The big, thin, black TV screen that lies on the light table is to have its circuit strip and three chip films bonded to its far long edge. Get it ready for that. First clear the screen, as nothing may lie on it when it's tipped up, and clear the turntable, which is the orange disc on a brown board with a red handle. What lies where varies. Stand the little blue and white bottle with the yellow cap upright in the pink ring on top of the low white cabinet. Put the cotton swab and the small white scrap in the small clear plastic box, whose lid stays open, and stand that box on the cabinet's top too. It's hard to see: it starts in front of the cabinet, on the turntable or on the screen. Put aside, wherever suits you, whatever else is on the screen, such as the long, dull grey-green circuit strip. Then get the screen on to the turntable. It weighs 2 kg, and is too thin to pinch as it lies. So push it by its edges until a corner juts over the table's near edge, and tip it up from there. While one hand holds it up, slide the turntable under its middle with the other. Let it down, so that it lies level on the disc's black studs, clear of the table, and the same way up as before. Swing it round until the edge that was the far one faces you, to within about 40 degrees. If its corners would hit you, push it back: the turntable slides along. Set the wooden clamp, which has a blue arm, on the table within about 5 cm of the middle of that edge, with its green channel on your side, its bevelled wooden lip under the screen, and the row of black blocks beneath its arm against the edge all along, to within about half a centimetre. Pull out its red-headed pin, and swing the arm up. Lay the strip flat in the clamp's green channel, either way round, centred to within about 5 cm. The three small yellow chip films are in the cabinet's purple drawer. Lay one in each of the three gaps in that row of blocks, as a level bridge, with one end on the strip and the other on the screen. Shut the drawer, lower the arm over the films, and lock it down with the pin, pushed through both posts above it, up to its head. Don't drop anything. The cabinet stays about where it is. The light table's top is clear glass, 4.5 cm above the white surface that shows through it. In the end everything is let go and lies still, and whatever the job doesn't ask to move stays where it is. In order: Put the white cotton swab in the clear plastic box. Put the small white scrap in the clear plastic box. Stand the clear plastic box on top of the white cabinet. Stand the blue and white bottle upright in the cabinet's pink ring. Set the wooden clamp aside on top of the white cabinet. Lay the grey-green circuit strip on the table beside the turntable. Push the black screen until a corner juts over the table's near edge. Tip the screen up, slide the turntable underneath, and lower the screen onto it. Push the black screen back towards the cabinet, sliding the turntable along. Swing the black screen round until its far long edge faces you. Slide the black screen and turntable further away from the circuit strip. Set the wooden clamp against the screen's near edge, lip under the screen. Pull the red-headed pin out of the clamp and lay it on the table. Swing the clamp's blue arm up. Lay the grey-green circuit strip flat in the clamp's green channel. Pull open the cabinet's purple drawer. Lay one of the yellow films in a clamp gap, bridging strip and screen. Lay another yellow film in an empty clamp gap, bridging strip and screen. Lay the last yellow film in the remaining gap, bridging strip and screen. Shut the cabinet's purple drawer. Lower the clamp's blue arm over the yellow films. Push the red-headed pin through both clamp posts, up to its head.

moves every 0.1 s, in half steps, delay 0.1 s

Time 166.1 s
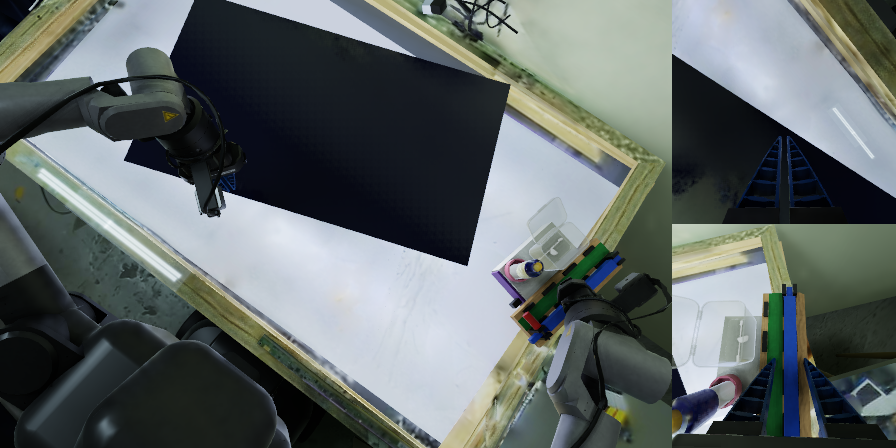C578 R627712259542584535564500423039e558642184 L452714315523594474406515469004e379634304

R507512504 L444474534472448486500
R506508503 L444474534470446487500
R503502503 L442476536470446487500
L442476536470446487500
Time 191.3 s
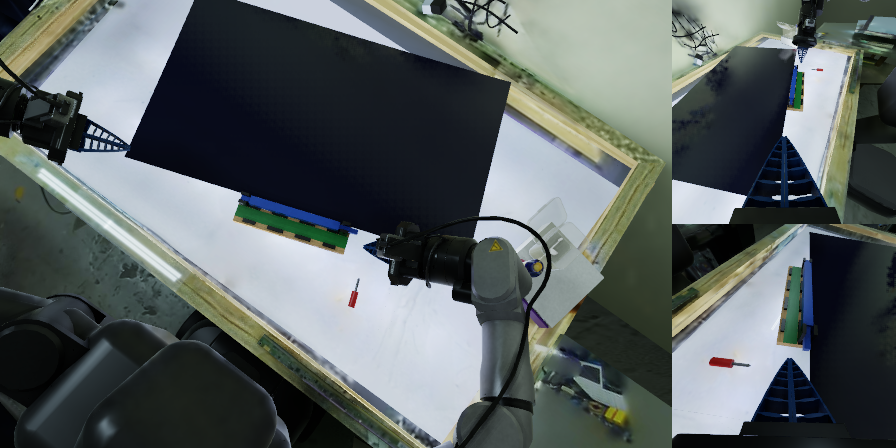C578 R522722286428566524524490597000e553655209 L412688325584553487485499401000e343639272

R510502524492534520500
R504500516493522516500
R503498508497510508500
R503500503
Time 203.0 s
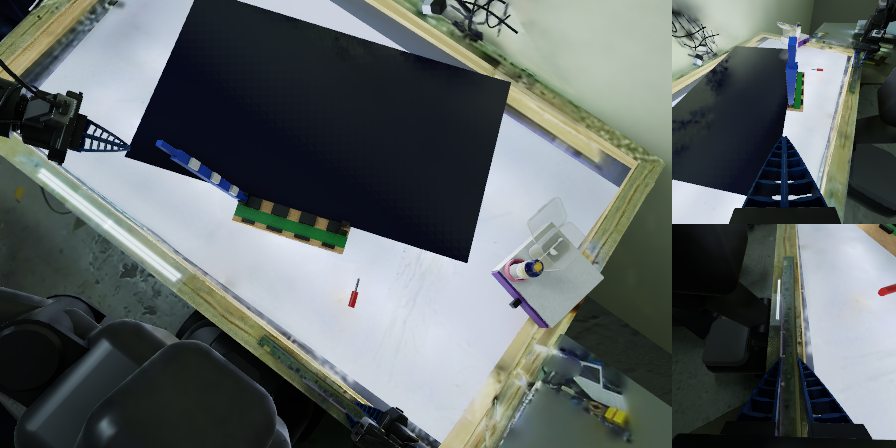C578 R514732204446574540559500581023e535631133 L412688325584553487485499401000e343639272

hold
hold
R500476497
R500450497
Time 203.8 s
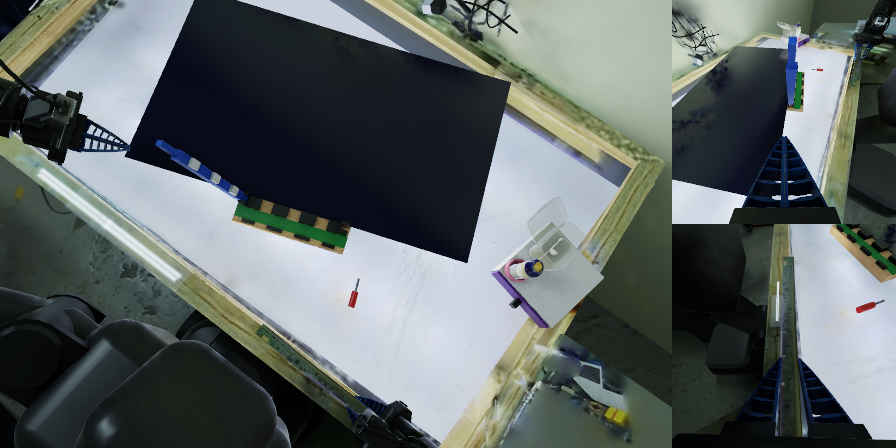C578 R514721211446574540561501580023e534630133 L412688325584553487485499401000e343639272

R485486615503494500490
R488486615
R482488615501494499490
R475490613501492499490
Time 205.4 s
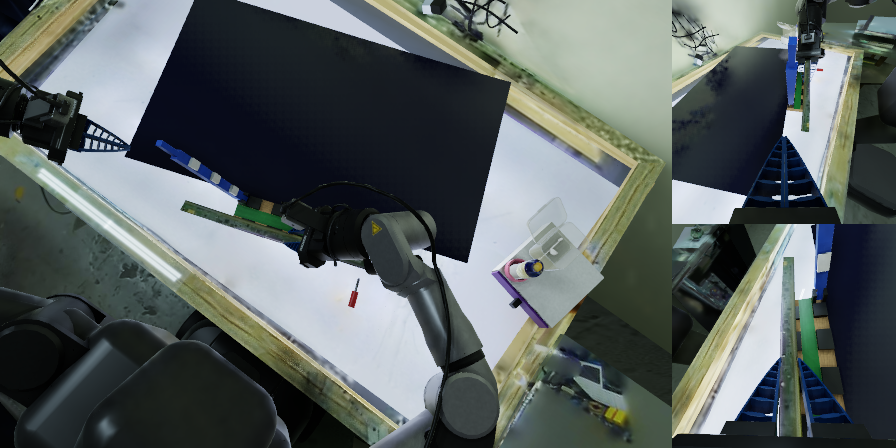C578 R481721291433573509529516594023e545658221 L412688325584553487485499401000e343639272

R506506525
R500500508
hold
hold
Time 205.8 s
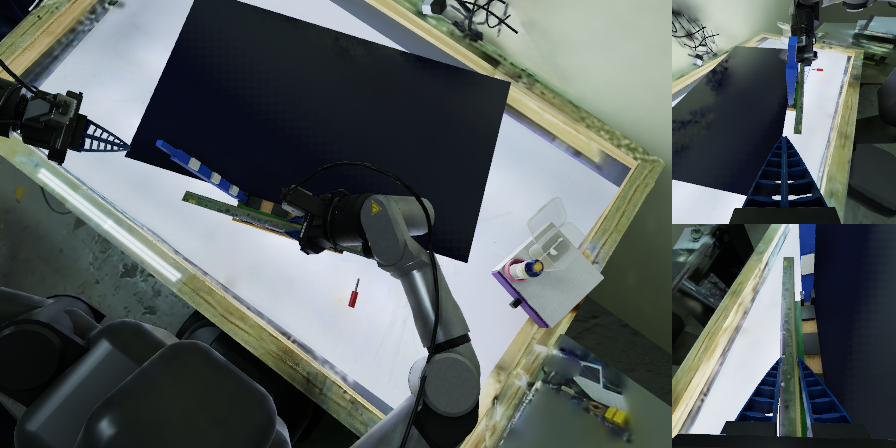C578 R481722295432573508529517594023e541660226 L412688325584553487485499401000e343639272

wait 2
R499506501
R499514504
R500514503
R501516501
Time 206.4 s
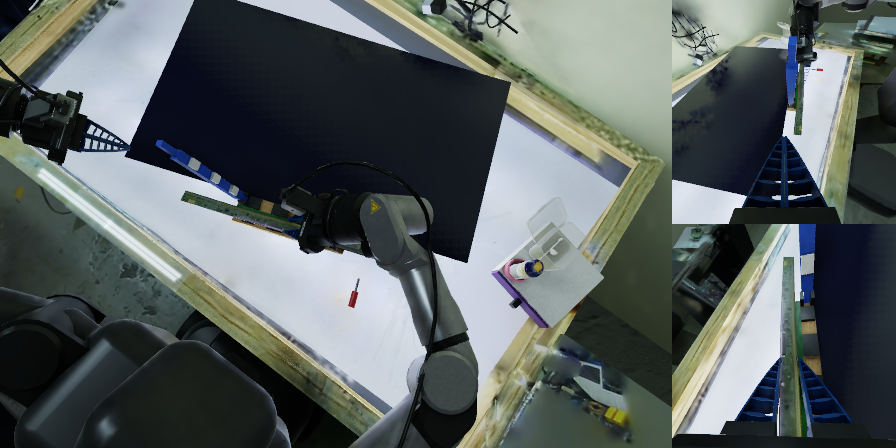C578 R481723296432573508529516594023e540661227 L412688325584553487485499401000e343639272

R500516503
R499516501
R501512501
R503508503
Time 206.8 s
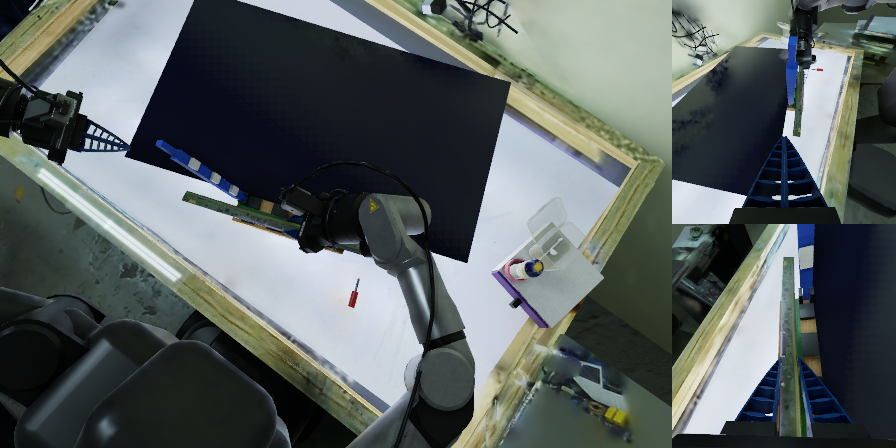C578 R481725296432573508529516594023e540662228 L412688325584553487485499401000e343639272

R503506506
R503506506
R503504506
R503504503
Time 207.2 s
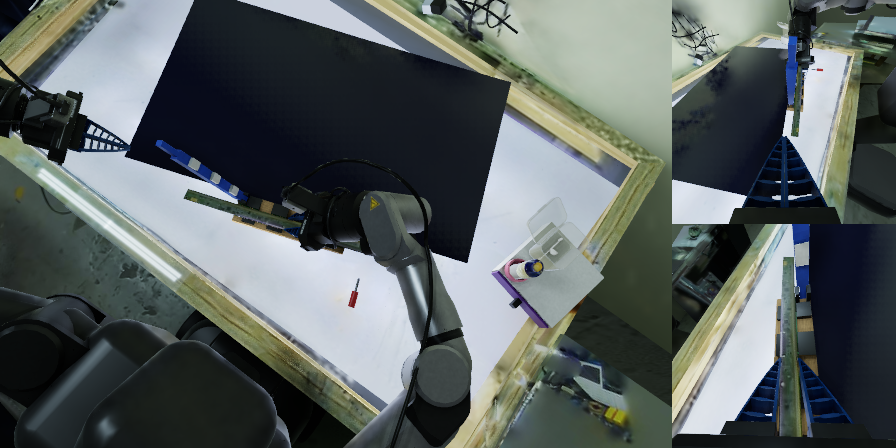C578 R481726298432573508529516594023e539662228 L412688325584553487485499401000e343639272

hold
R500502500501502499514
R500502500501502499509
R503502500500500500506
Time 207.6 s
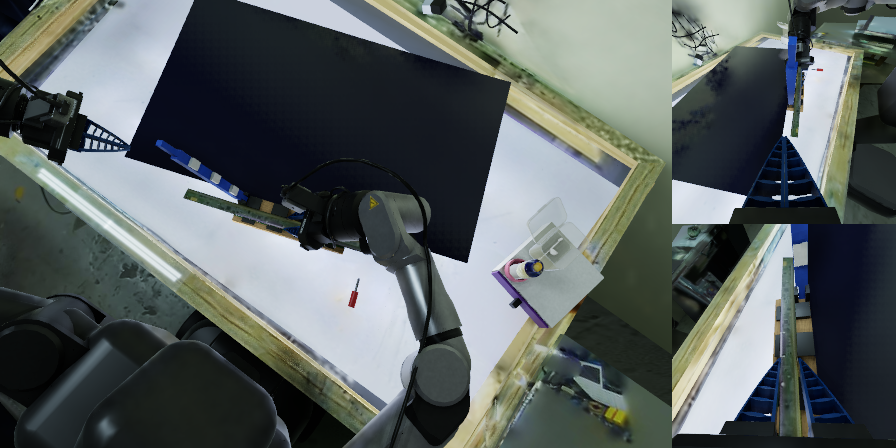C578 R481726298433573509529516594027e539662229 L412688325584553487485499401000e343639272

R504502499
hold
hold
hold
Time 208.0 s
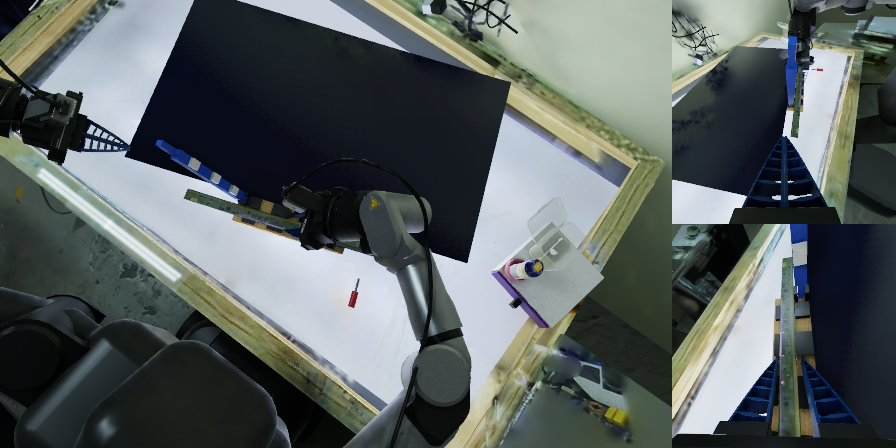C578 R481726298433573509529516594031e539662229 L412688325584553487485499401000e343639272

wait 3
R500482500
R500464500
R504438501
R507424501501502499500
R545442488500524497500
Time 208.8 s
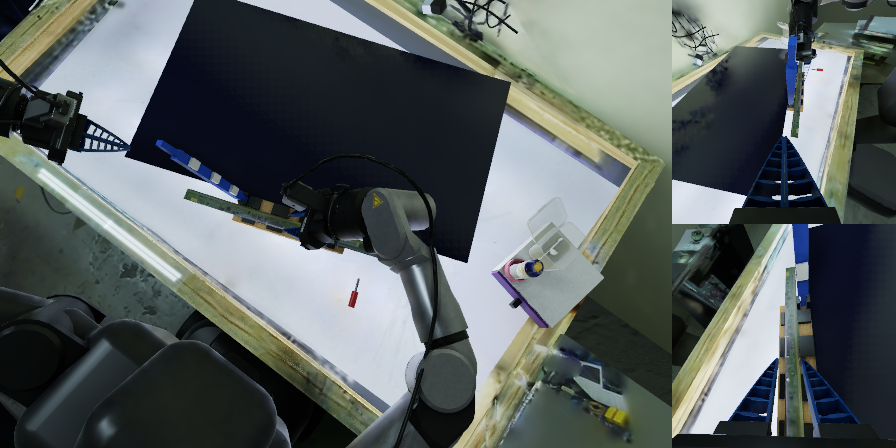C578 R482718297432573508530517594031e541658226 L412688325584553487485499401000e343639272

R580468476499542496500
R612490461496552493500
R610496457494554492500
R614498456494554492500
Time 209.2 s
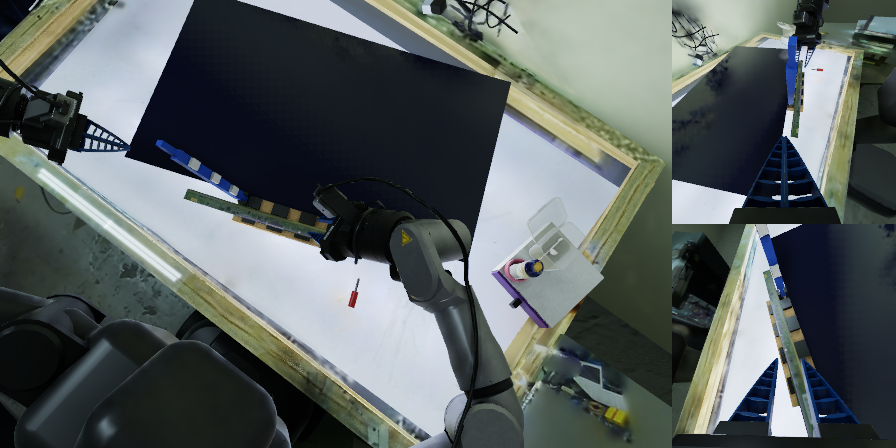C578 R498712292440576526558518580031e551650211 L412688325584553487485499401000e343639272

R613494457496554493500
R614494458496554493500
R613494457496554490500
R612496458496556490500
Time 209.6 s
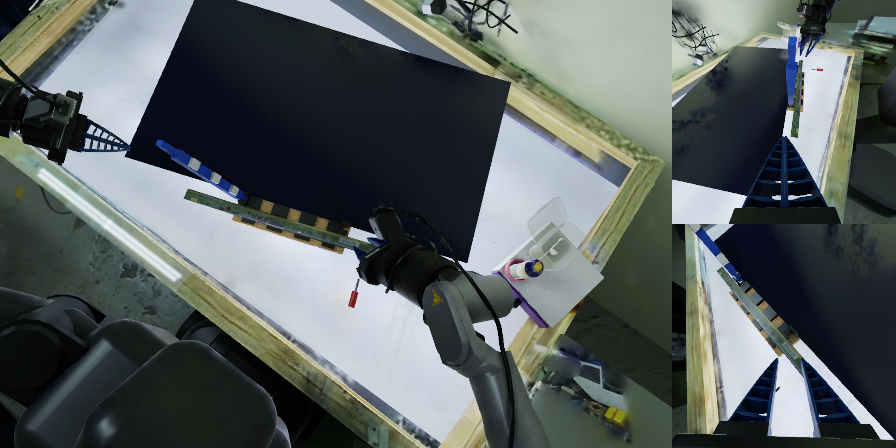C578 R522712283459580544585517549031e557642190 L412688325584553487485499401000e343639272

R612496458496556493500
R612500458496554493500
R613502460496554493500
R612504458496554493500
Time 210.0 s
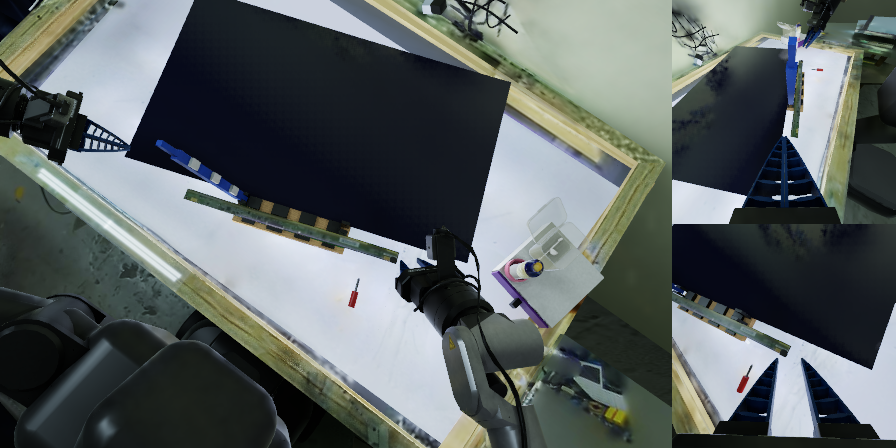C578 R545712275483583553599514509031e557637175 L412688325584553487485499401000e343639272

R612504458496554493500
R610506460494554492500
R612508458494554492500
R612508458496554493500
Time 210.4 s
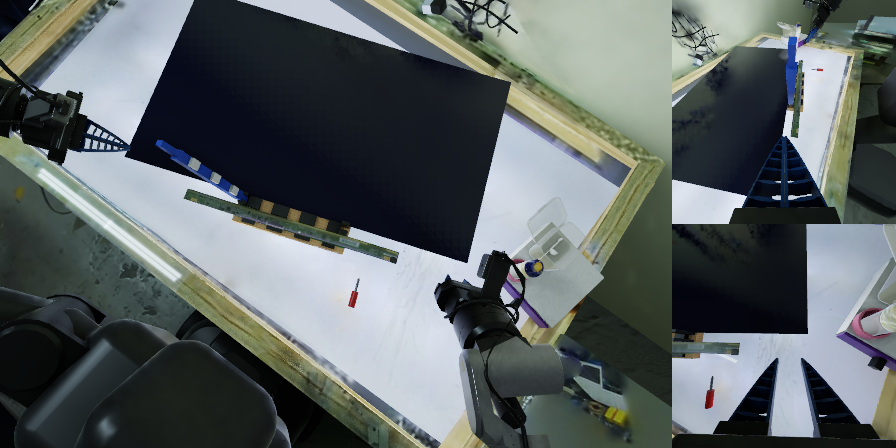C578 R568714266509586551594509468031e556636169 L412688325584553487485499401000e343639272

R613510457496556493500
R606508458494552492500
R596508463493546493500e509516514
R573506474496534496500e509518514
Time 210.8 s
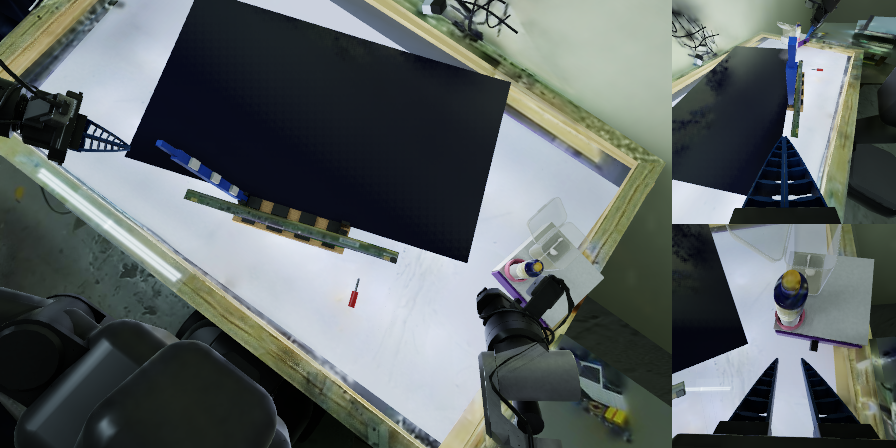C578 R591715257532587539575502434031e556636169 L412688325584553487485499401000e343639272

R551508483499526499500
R525504491499512499500
R508500500
hold
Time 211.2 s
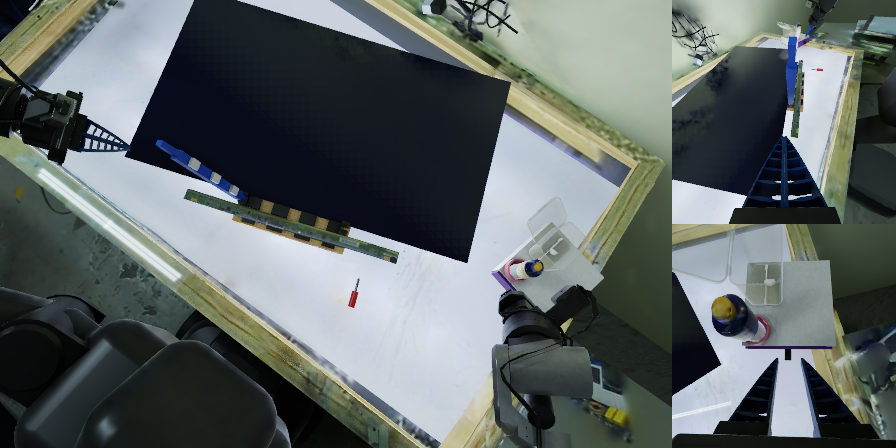C578 R600716254538587533564500423031e557638171 L412688325584553487485499401000e343639272

hold
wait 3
R501512504
R503522508
R503532508
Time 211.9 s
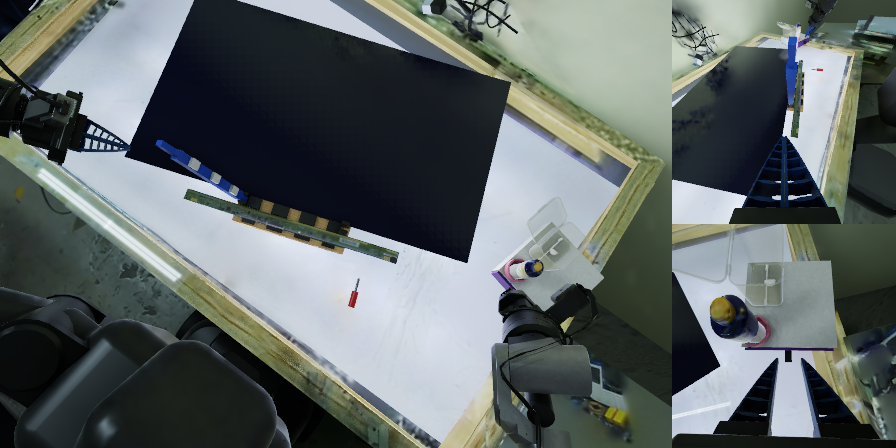C578 R600718254538586533565500424031e557639172 L412688325584553487485499401000e343639272

R504536507500502500500
R503534503
R500528500
R501520499
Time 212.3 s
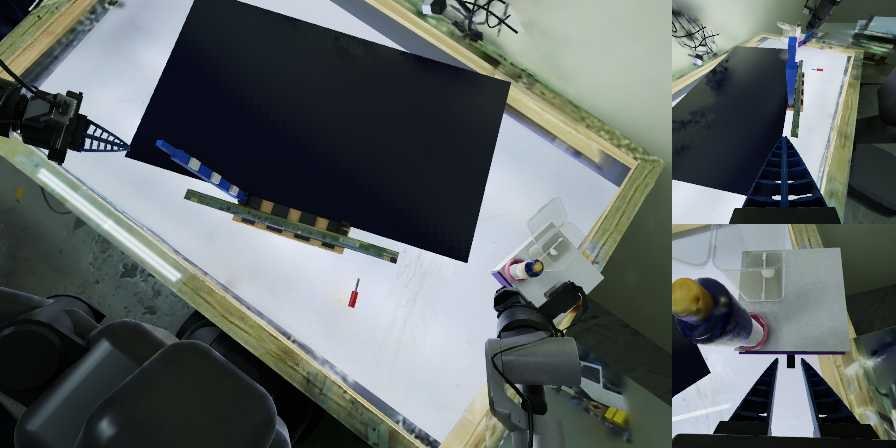C578 R601724256538586532564500423031e558641174 L412688325584553487485499401000e343639272

R501516499e504516499
R501508499500502500469e503514497
R497502500500500500469
R499498501500500500483
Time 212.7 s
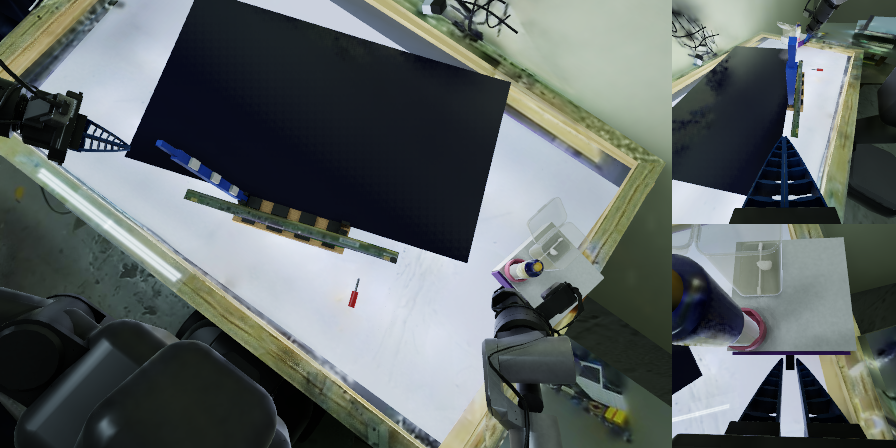C578 R601727255539587532564500423015e558643174 L412688325584553487485499401000e343639272

R500498503500500500489
R500498503500500500489
R499498501500500500489
hold
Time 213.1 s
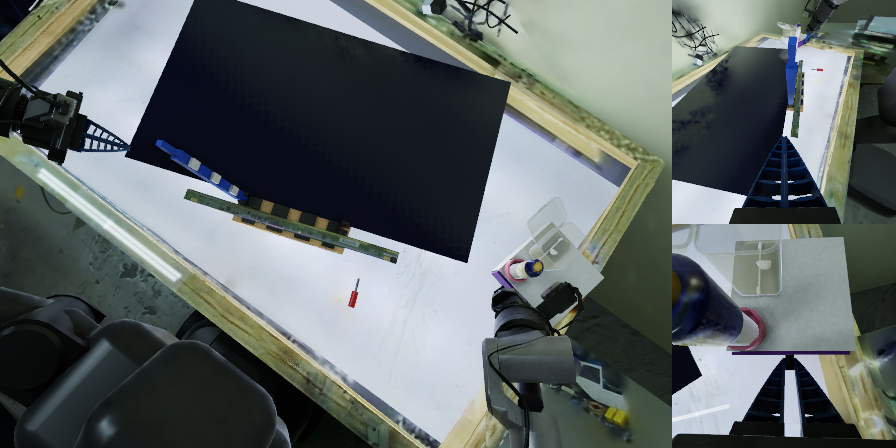C578 R601727255539587532563500423012e558643174 L412688325584553487485499401000e343639272

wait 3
R489498494
R479498485
R467498473
R457498466
R455498463
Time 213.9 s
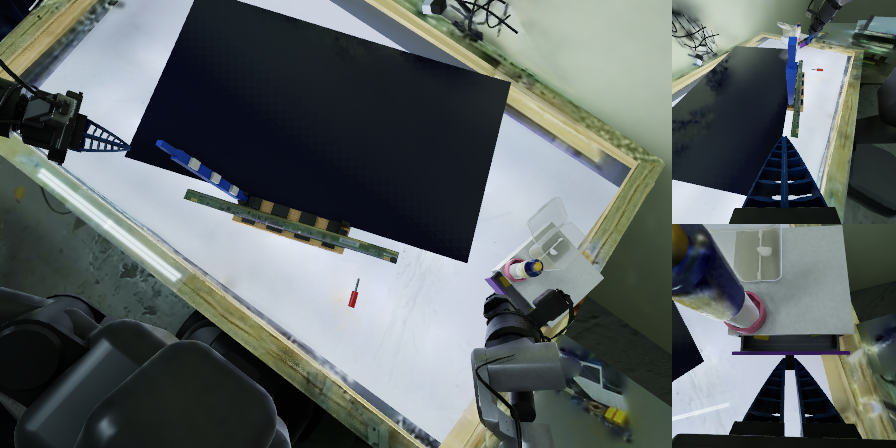C578 R596727251539587531563500423012e558643170 L412688325584553487485499401000e343639272

R455498463
R457498466
R460500469
R467502473e494572455
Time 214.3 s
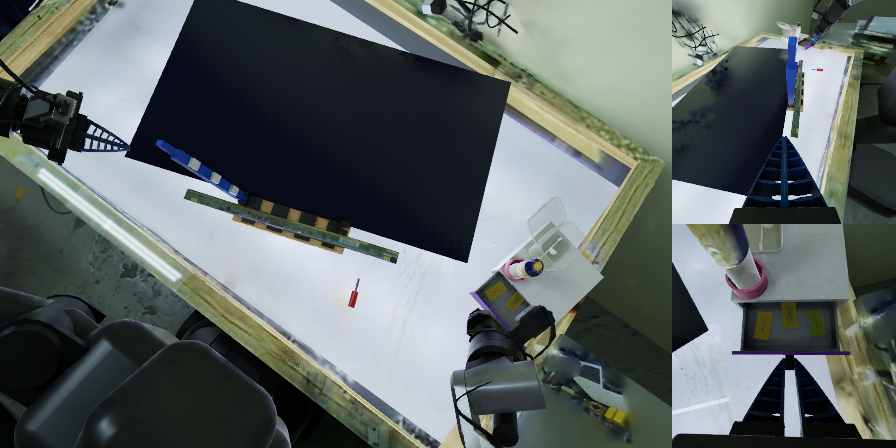C578 R587726244538587531564500423012e557647161 L412688325584553487485499401000e343639272

R473504476e493562462
R484504485503502500518e494536475
R496502493501500501518
R501500499500500500513
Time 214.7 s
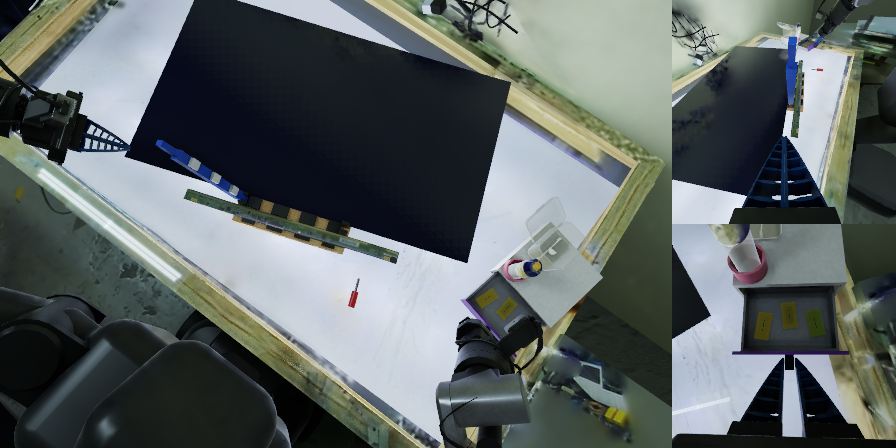C578 R583726241538587532564500423020e556656155 L412688325584553487485499401000e343639272

hold
hold
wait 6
R499484499
R499466499
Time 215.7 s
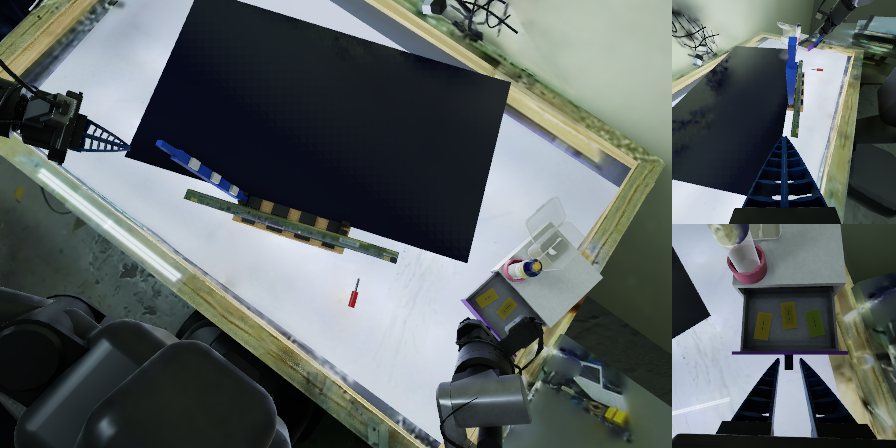C578 R583726241538587532563500423028e556655155 L412688325584553487485499401000e343639272

R501452504499488499500
R501452507494476500500
R507466510489464500500
R509482514486454500500
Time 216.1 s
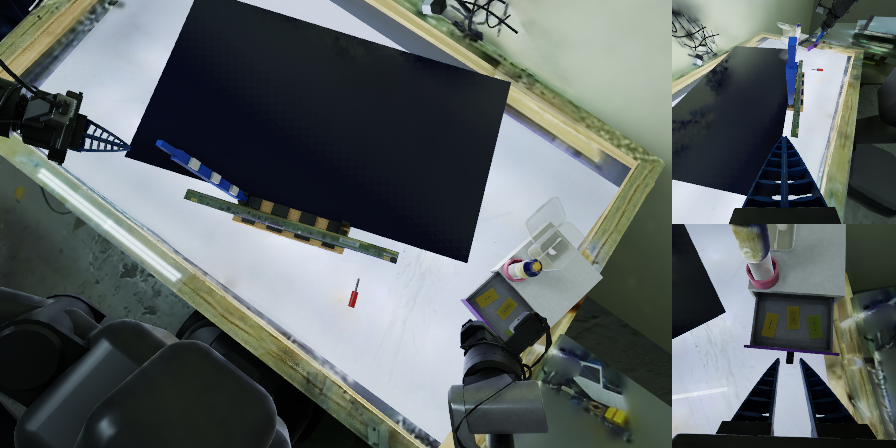C578 R582719241533588533573497432028e555652155 L412688325584553487485499401000e343639272

R507494516486450503500
R506498514486448503500
R504500516483446503500
R503502517483446503500
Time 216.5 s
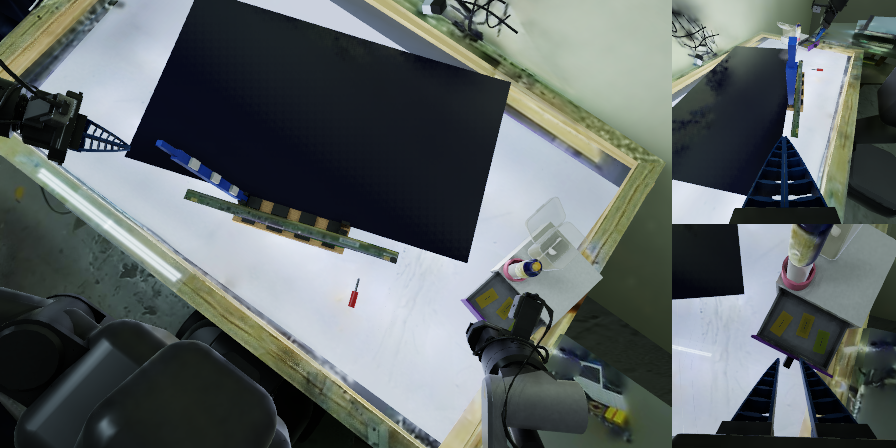C578 R584718243520593532594492466028e557654159 L412688325584553487485499401000e343639272

R504502521484446504500e513508549
R506500520483446503500e510496552
R507498518484444499500
R504498518487444499500
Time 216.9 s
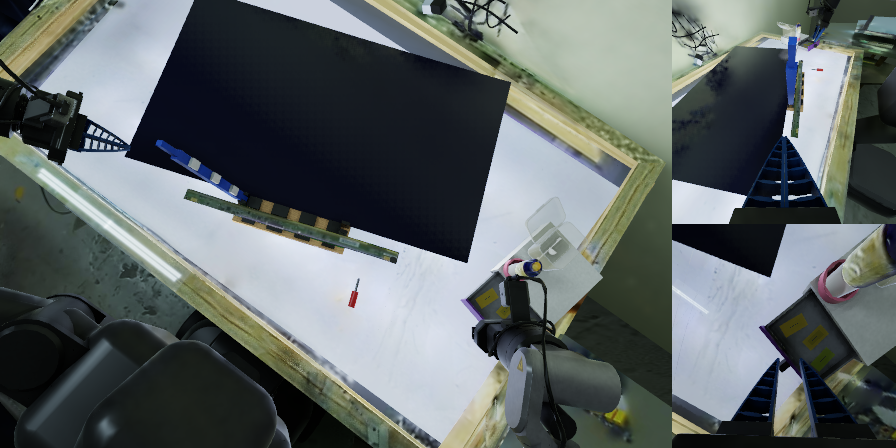C578 R585719246506597524599491509028e559657169 L412688325584553487485499401000e343639272

R503500517487444499500
R504500518486444497500e502484555
R506498520487444496500e499470552
R510496518487444493500
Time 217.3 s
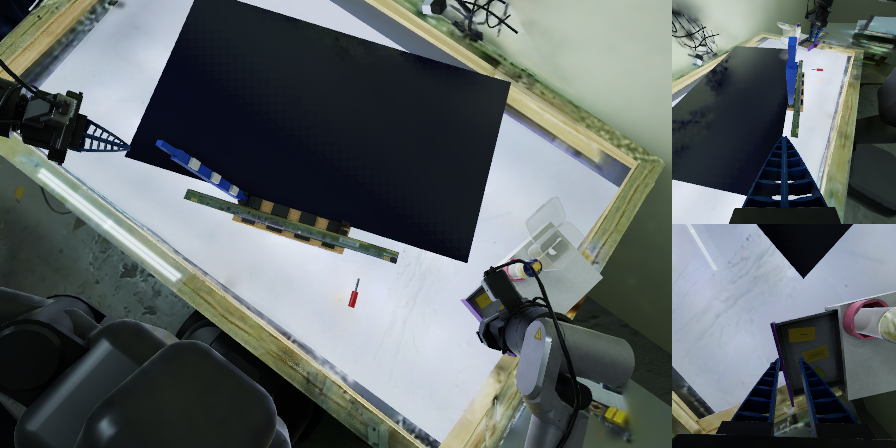C578 R585720249499599515586493550028e560657180 L412688325584553487485499401000e343639272

R507496516490444493500
R504498516491444492500
R507498516493444490500
R506498517493442490500
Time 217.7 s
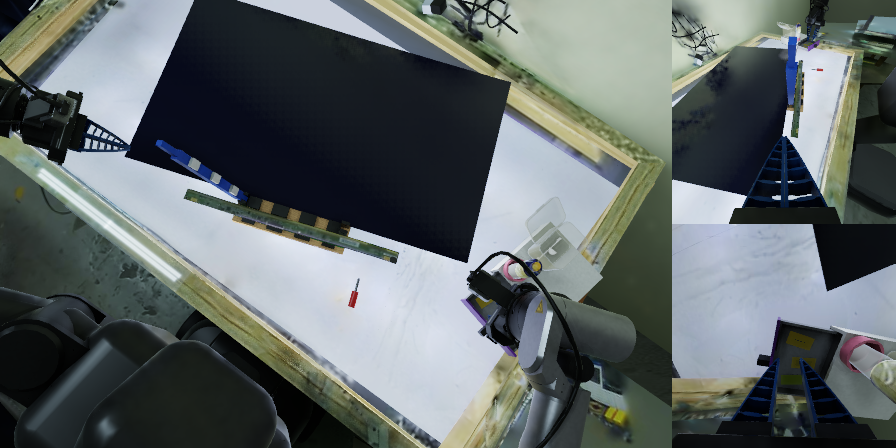C578 R587720252500600507557494582028e559653188 L412688325584553487485499401000e343639272

R507498516494442489500
R507498516496442490500
R506498514497442489500e496472507
R506498514497444489500e496468501
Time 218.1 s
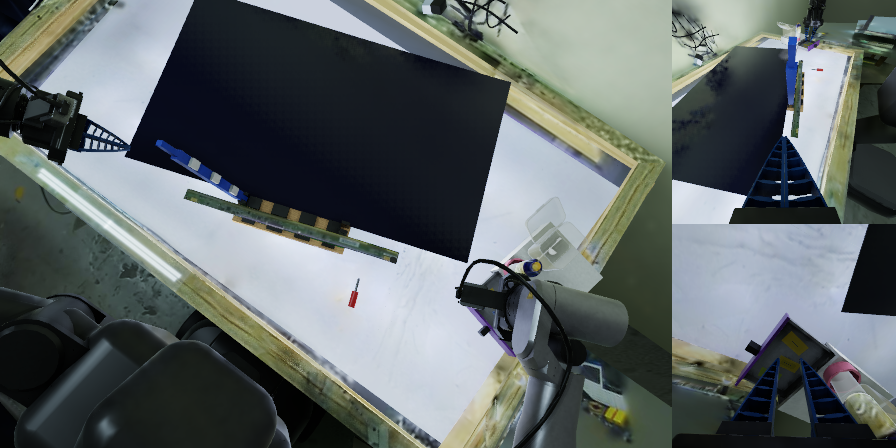C578 R588720255505600505515495599028e558651192 L412688325584553487485499401000e343639272

R511494511497442486500
R507496516499442487500
R507498513499446490500
R507500513499450490500e497482497
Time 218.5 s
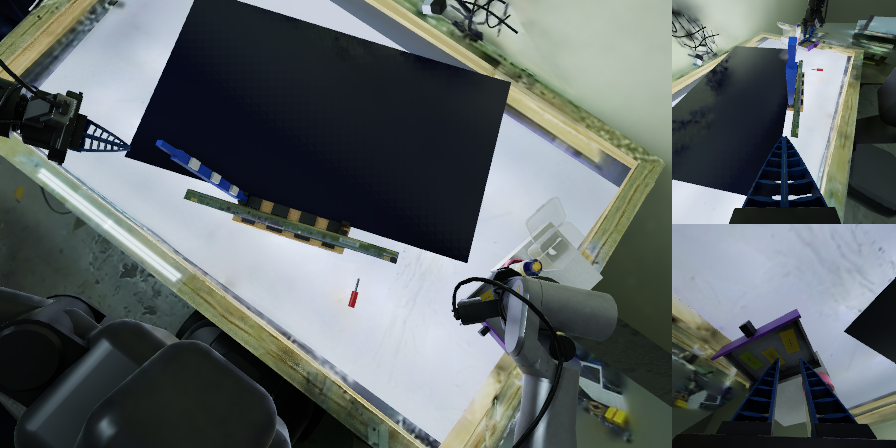C578 R589720258512599506472497596028e558647192 L412688325584553487485499401000e343639272

R506500508500462492500e497478497
R504496504499474493500
R503496503500488497500
hold
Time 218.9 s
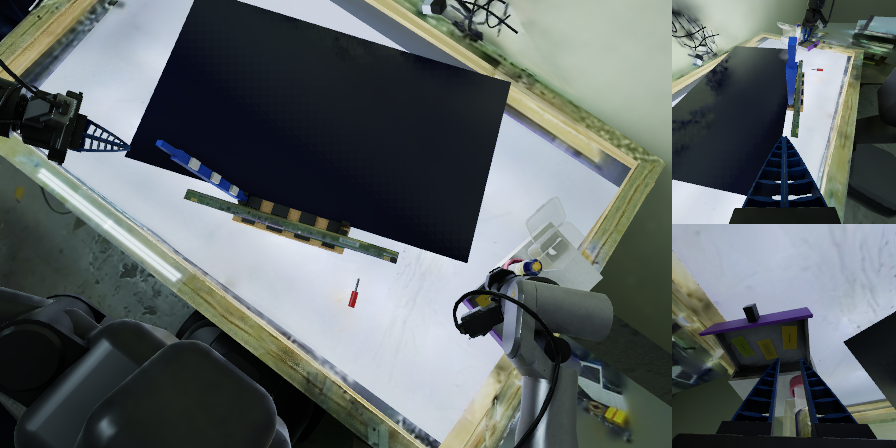C578 R590720260515599509449500586028e558645191 L412688325584553487485499401000e343639272

hold
hold
R501512501
R504524501
R504538499
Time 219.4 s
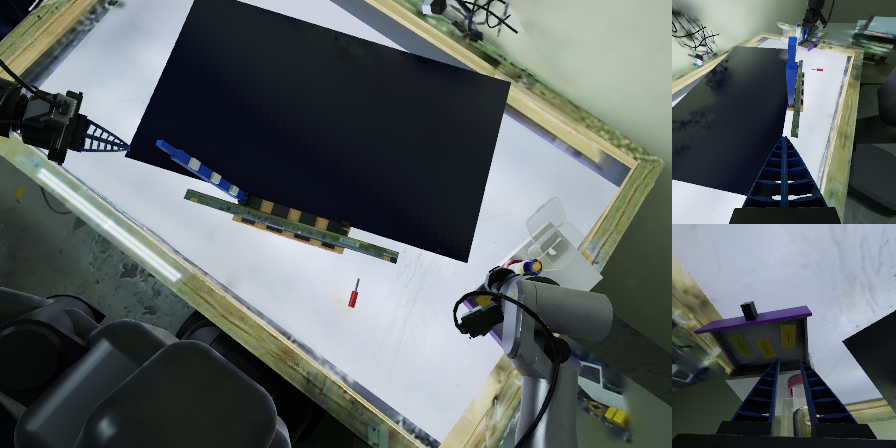C578 R591721260515598510449499586028e558645191 L412688325584553487485499401000e343639272

R503542500
R500536497
R500530497e499500507
R499520499e499494507
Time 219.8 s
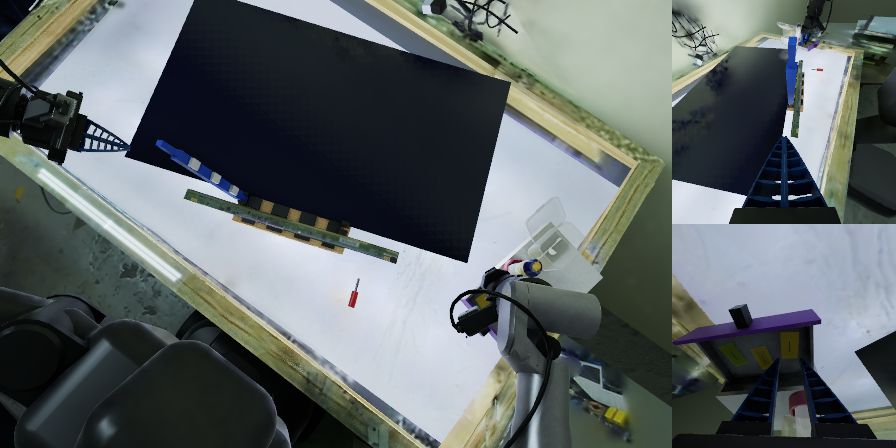C578 R591728260515598510449499586028e558648192 L412688325584553487485499401000e343639272

R500512500
R500504503
hold
R499502499500500500472
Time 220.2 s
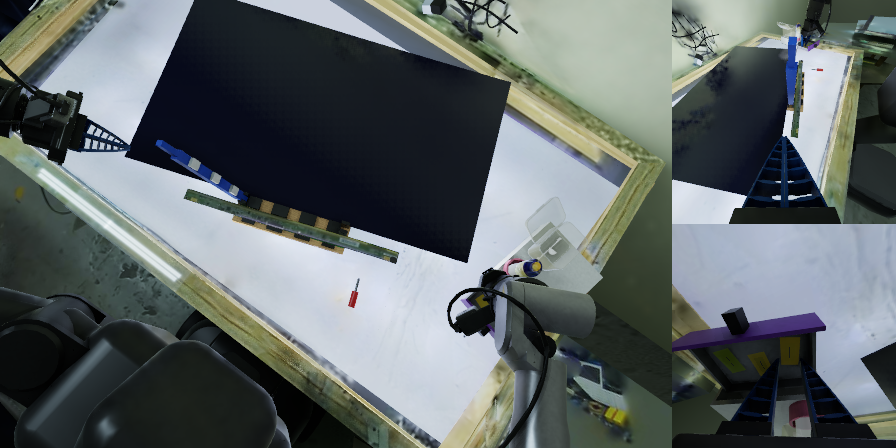C578 R591730261515598509449500586028e558647193 L412688325584553487485499401000e343639272

R499502499500500500472
R499502499499500501478
R501502499499500501478
R500502500500500500478
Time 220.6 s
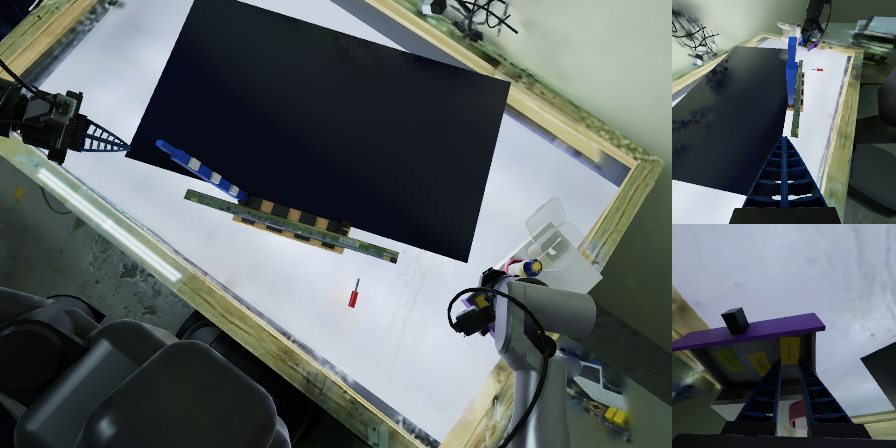C578 R591730261515598509448499586022e558647193 L412688325584553487485499401000e343639272

hold
hold
hold
hold
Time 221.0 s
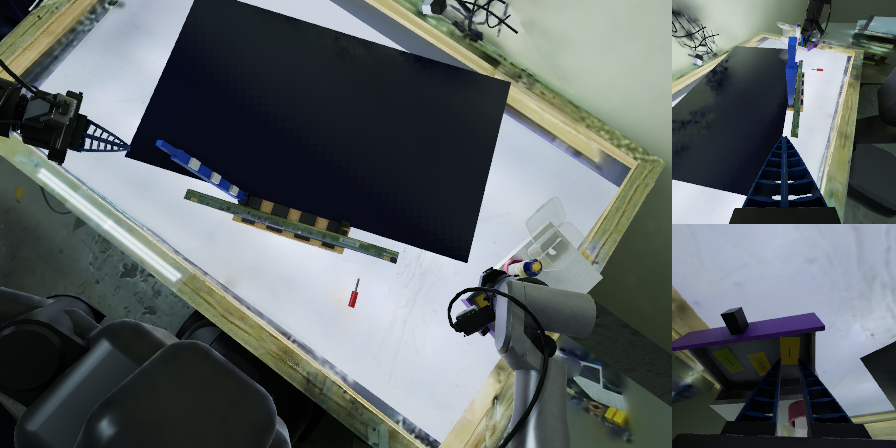C578 R591730261515598510448499586022e558647193 L412688325584553487485499401000e343639272

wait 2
R499476496
R497450494
R486422509503496500490
R470412519503492500490
R438438540506482503490
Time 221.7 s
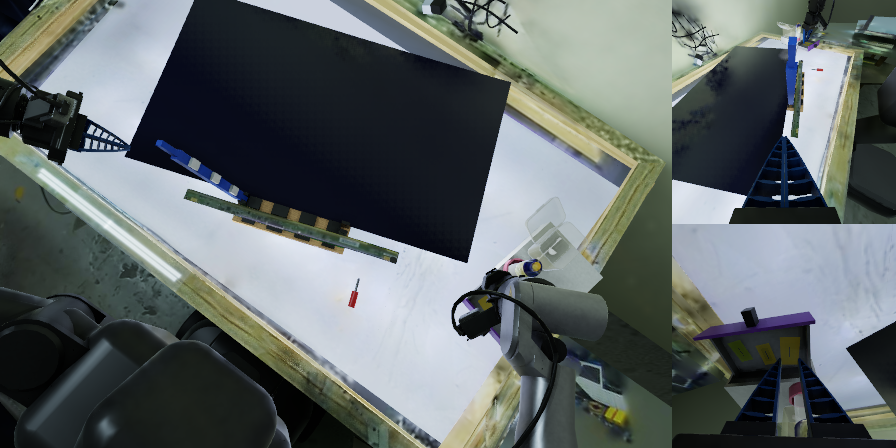C578 R589720260514599509447500585022e557644192 L412688325584553487485499401000e343639272

R413470557507474504490
R397488561507470507490e487476524
R396488563507470507490e486474531
R403486558504470504490
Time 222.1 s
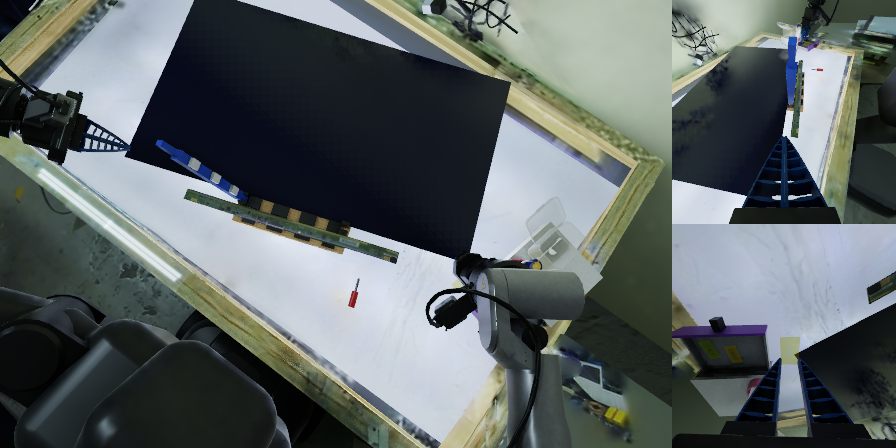C578 R571715270507599515434493575022e556639194 L412688325584553487485499401000e343639272

R397488561506470506490
R394488564507470507490
R394488561507470507490
R394488561506470506490
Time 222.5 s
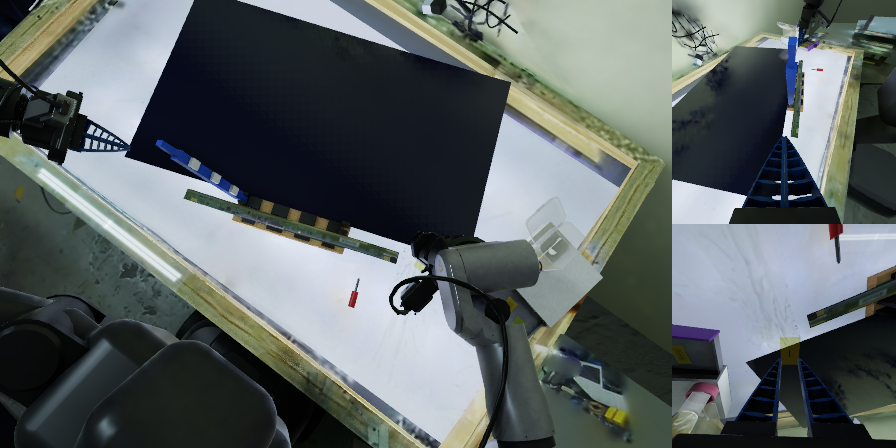C578 R550714282499598519420488559022e553638202 L412688325584553487485499401000e343639272

R396488560506470506490e472488554
R396488563509470506490e468488555
R401488560507472504490
R396492554504476504490
